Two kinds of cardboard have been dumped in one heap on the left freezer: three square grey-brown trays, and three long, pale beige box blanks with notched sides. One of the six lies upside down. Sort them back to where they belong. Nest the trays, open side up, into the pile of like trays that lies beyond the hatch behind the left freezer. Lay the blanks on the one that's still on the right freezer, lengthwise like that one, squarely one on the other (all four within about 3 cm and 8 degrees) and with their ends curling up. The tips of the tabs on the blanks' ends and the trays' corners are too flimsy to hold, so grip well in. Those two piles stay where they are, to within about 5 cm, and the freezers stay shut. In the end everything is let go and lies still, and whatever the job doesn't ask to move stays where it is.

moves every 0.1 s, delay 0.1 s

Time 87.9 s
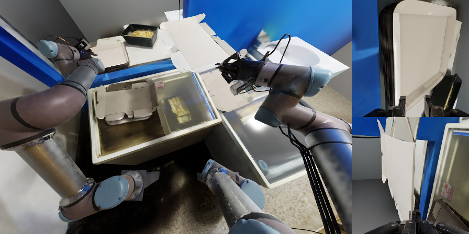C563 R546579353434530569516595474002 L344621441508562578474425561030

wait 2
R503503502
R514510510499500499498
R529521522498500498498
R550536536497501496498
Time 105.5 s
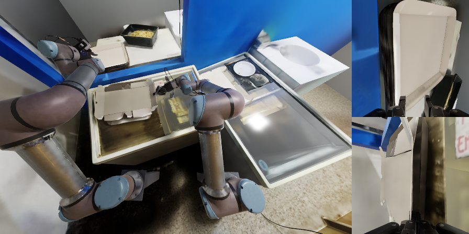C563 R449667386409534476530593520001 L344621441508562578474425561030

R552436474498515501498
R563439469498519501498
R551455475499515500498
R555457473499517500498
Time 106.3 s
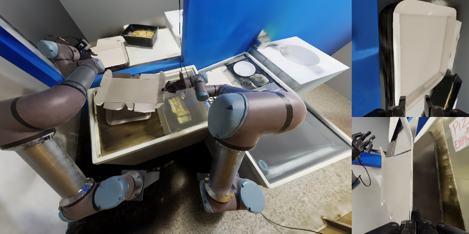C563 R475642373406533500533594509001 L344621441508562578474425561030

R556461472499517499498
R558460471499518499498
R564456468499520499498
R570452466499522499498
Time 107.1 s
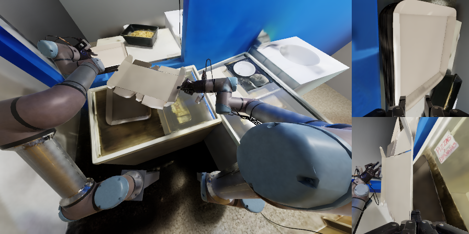C563 R503622359410534528535594497001 L344621441508562578474425561030

R569453467499521499498
R571453465498522499498
R554464473499517499498
R545471476499515500498
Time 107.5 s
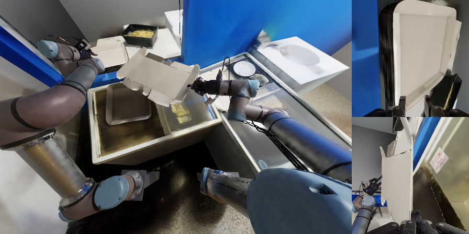C563 R518612353416535541535593491001 L344621441508562578474425561030

R538476480499512500498
R527483485499509500498
R518489490499506500498
R511494494499503500498
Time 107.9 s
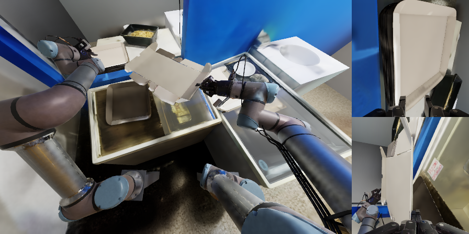C563 R528605347421536550534593487001 L344621441508562578474425561030

R505497497
R503499498
R502500499
R501500499
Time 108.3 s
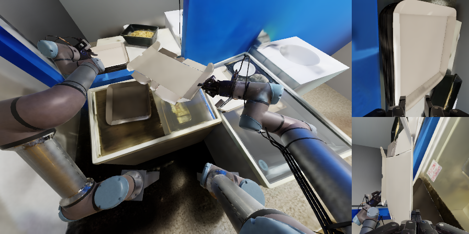C563 R529605347422536551533593486001 L344621441508562578474425561030

hold
hold
hold
hold
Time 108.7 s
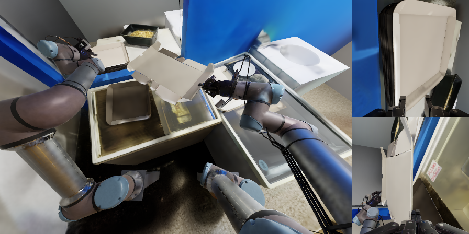C563 R529604346422536551534593486001 L344621441508562578474425561030

R506503506500501500498
R525510521500504500498
R554523543500509499498
R591539565500514499498
R581534557500512499498
R610549567500516499498
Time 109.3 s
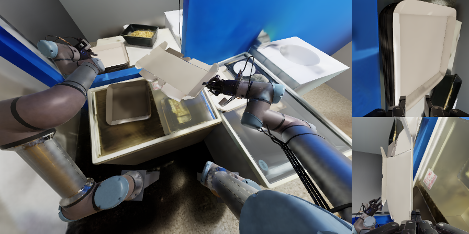C563 R540609355425536555533593484001 L344621441508562578474425561030

R586539549500512499498
R617556556500516499499
R592545541500513499498
R624565545499517499499
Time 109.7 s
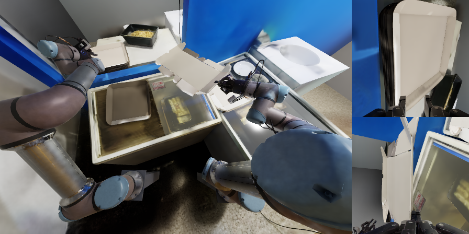C563 R567622370433537565531593479001 L344621441508562578474425561030

R597552532499513499498
R627572532499517499498
R598557522499513499498
R623575517499516499498
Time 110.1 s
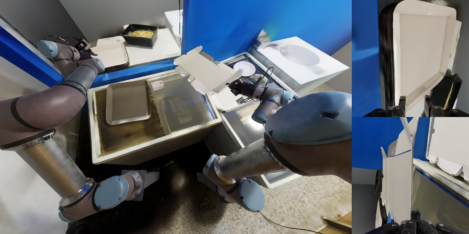C563 R590634377441538571529592475001 L344621441508562578474425561030

R594558510500512499499
R611572504500515499498
R615579497500515499498
R592565496500513500499
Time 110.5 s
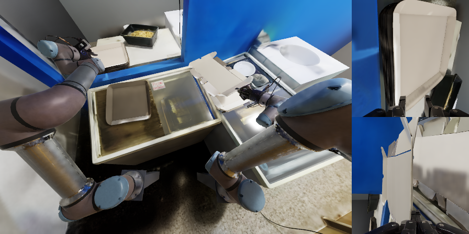C563 R616650380450539578526592471001 L344621441508562578474425561030

R586563491499512500499
R565550491499509500498
R545535493499506500499
R529522495500504500499
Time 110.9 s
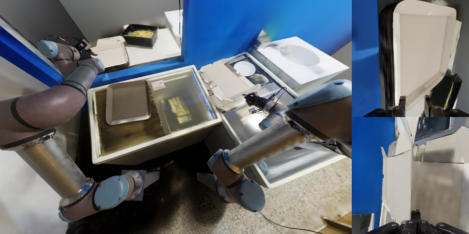C563 R637665378458539582523592468001 L344621441508562578474425561030

R516512498
R508506499
R504503500
R502501500
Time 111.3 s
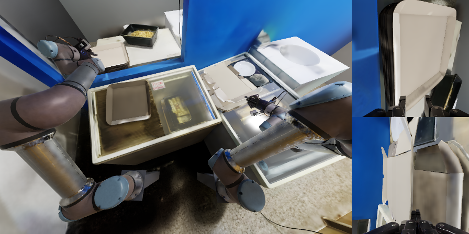C563 R642669377460539583523592468001 L344621441508562578474425561030

hold
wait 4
R495504499
R491508497
R487512495
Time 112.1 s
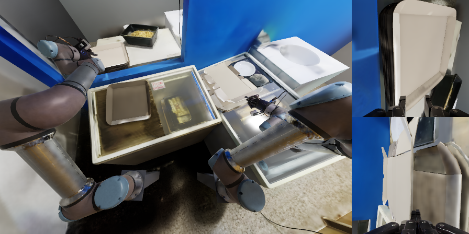C563 R642669377461539583523592468001 L344621441508562578474425561030

R483515494
R484514494
R483514494
R483514494
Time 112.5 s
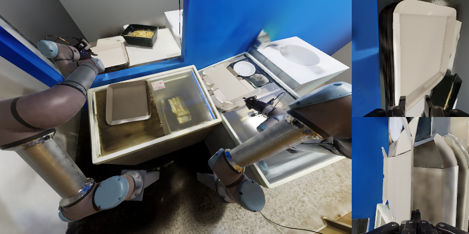C563 R639672375461539583523592468001 L344621441508562578474425561030

R483514494499499499499
R484514494
R485514494
R486512495
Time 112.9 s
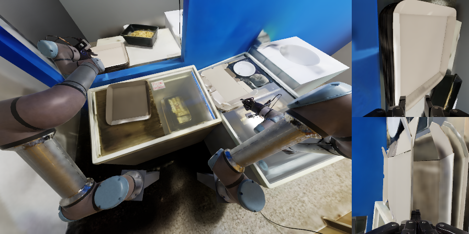C563 R636675374460539583523592468001 L344621441508562578474425561030

R490513496
R493512497
R495512498
R497512499
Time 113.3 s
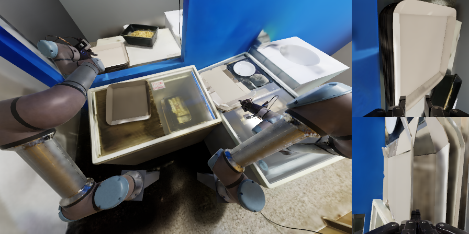C563 R633678373460540583524592468001 L344621441508562578474425561030

R498512499
R498511499
R498510500
R499509500
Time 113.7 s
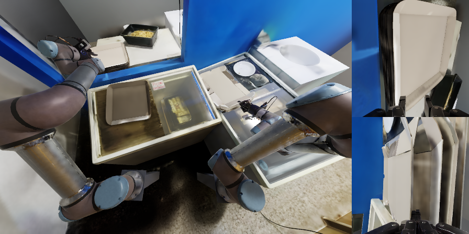C563 R633681373460540583524592468001 L344621441508562578474425561030

R499508500
R499507500
R499506500
R499506500
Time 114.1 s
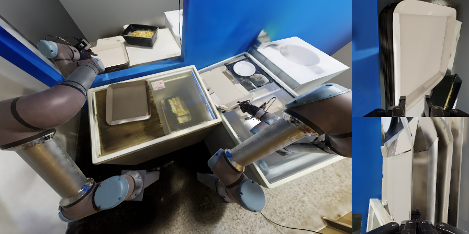C563 R633682373460540583524592468001 L344621441508562578474425561030

R499505500
R499505500
R499505500
R499505500
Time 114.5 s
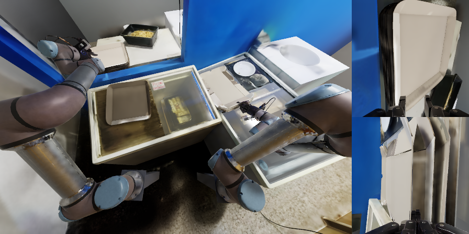C563 R633683373460540583524592468001 L344621441508562578474425561030

R499505500
R499505500
R499505500
R499505500
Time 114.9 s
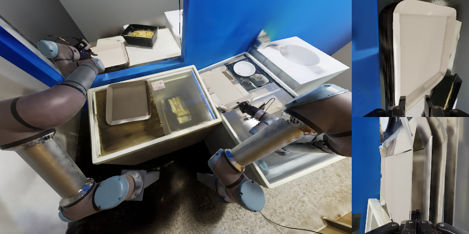C563 R633684373460540583524592468001 L344621441508562578474425561030

R499505500
R500504500
R500503500
hold
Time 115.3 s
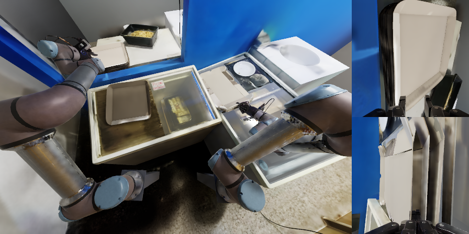C563 R633685373460540583524592468001 L344621441508562578474425561030

hold
hold
R499501500500501500514
R499501499500501501514
R499501499500501501514
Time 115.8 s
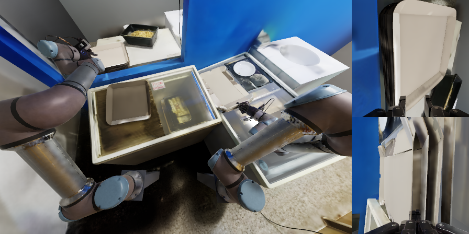C563 R633686373460540583524592468001 L344621441508562578474425561030

R499500499500501501514
R501498494500500500508
R504495489
R507493485
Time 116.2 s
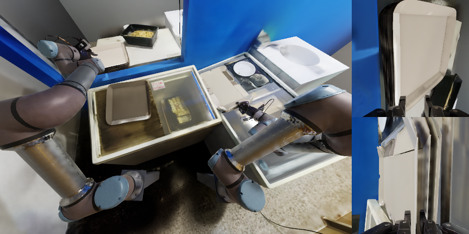C563 R633686373461539583523592467015 L344621441508562578474425561030

R509490483
R512475476
R515461469
R515442468501500500510
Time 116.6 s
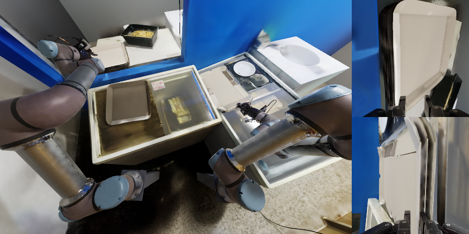C563 R634684368461540583523592467016 L344621441508562578474425561030

R514428469501500500510
R510430474501500500514
R508435479500500500514
R505453485500500500508
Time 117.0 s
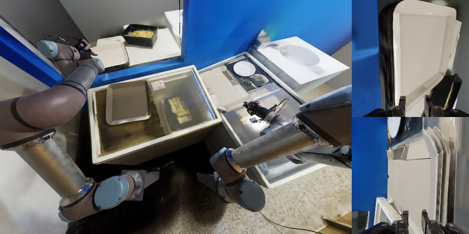C563 R638669361461539583523592468024 L344621441508562578474425561030

R503469491
R501482495
R501491497
R500495499
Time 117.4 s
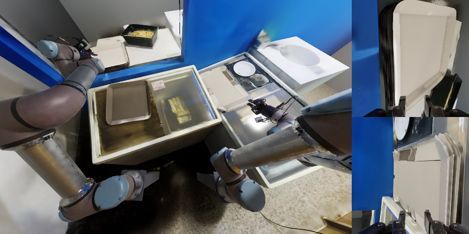C563 R638660358461539583523592467030 L344621441508562578474425561030

R501497499
R500498500
hold
hold
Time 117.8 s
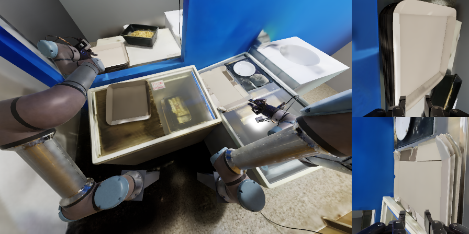C563 R639659358461539583523592467030 L344621441508562578474425561030

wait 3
L501501499
L503506496
L508513492500501500500
L513520487
L520529481500503500500
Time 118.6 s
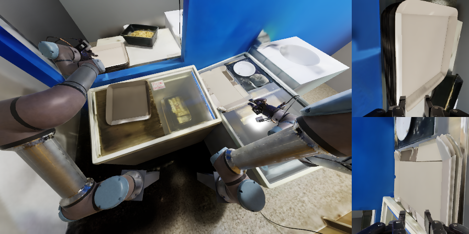C563 R639659358461539583523592468030 L345622440509562578474426562030

L526537473500503500500
L533545465500504500500
L538551455500504500500
L543556446500504500500
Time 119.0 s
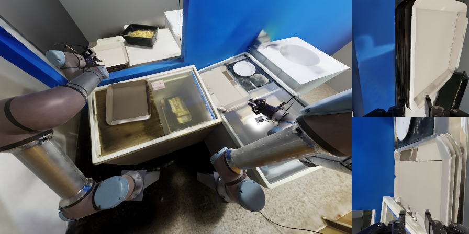C563 R639659358461539583523592468030 L350631434510562578476426562030

L547560435499505500500
L551562425499505500500
L554562415499505500500
L557561405499505500500
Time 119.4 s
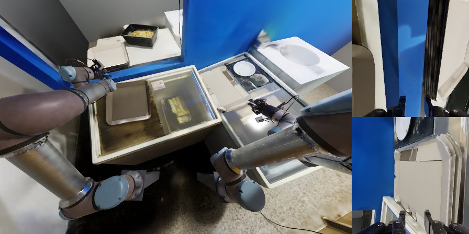C563 R638659358461539583523592467030 L361645420513562577478426564030

L558558396499506500500
L545542418499504500500
L545539413499505500500
L545535407499504500500
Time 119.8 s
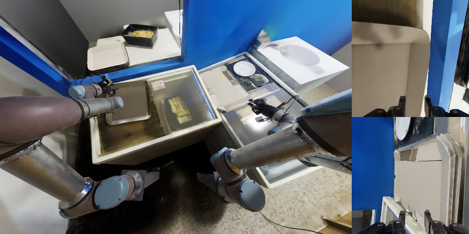C563 R638659358461539583523592467030 L374660395517563576481427565030

L548534395499505500500
L550532384499505500500
L539523408500504500500
L538519406500504500500
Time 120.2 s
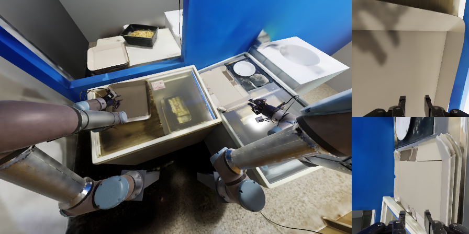C563 R638659358461539583523592467030 L384668373519564575483427567030

L536515406500504500500
L536512401500504500500
L536509399499504499500
L533505402499504499500
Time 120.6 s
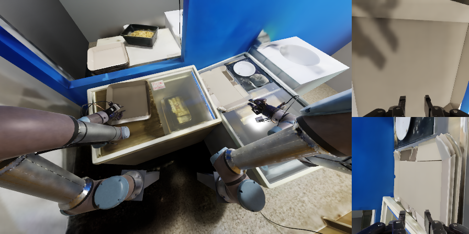C563 R638659358461539583523592467030 L392672351521564574485427567030

L529502411499504500500
L525500423500503500500
L520499438
L514498455
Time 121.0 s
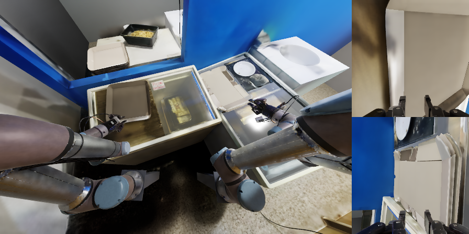C563 R638659358461539583523592467030 L399673329524564573487428568030

L509498471
L505499483
L502499491
L501500496
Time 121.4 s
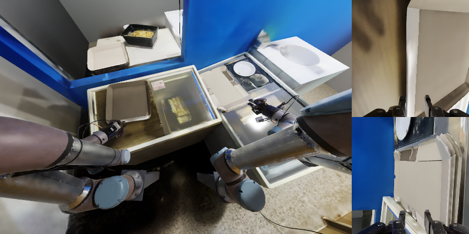C563 R638659358461539583523592467030 L402673320525564573487428568030

hold
hold
hold
hold
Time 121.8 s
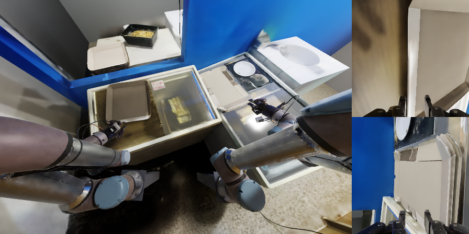C563 R638659358461539583523592467030 L402672319524564573487428568030

hold
L500505504
L500509507502501500500
L500514511503501501500
L500516513504501501500
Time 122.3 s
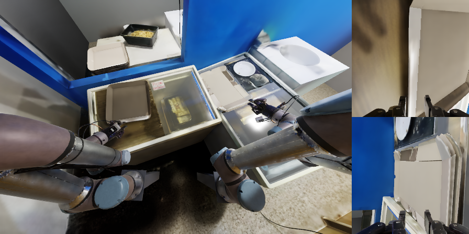C563 R638659358461539583523592467030 L402674320525564573487428568030

L501518514504502501500
L501518515504502501500
L501518515504501501500
L501517514504501501500
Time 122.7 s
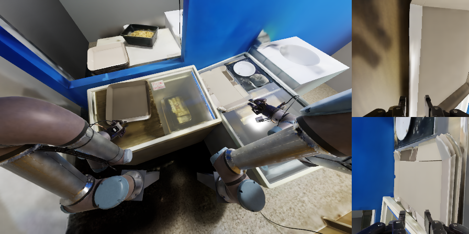C563 R638659358461539583523592467030 L402678323525562575489425566030

L501513510503501501500
L500511510
L500509511
L500508512502500500500
